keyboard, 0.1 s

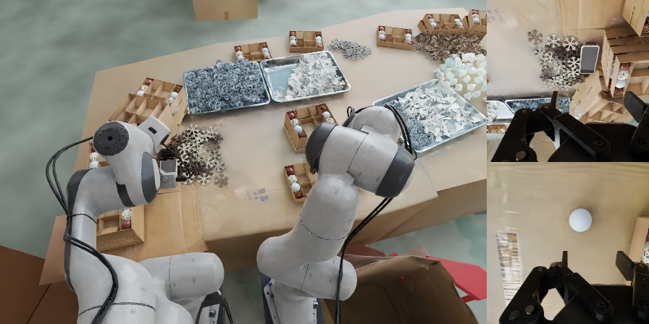R 478 1039 612, -1 100 -1, -97 -1 -23, 68. L -276 738 487, -5 89 45, -100 0 -9, 88. Camera 1125, -1 84 54, 100 2 0

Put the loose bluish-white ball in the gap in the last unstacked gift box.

R> d2 f2 s4
